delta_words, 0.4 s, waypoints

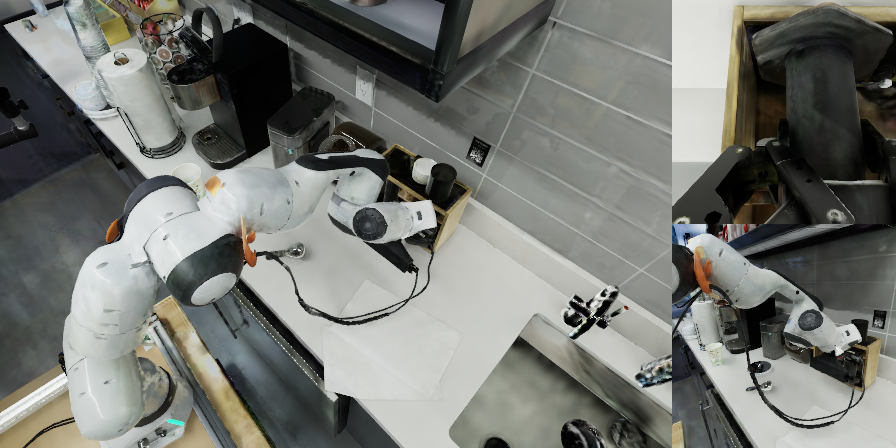R 238 843 624, 51 67 54, -72 -1 69, 52. Camera 956, 0 81 58, 100 0 0

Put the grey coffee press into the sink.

R left 49 up 2 near 60 tipright 1 close 40
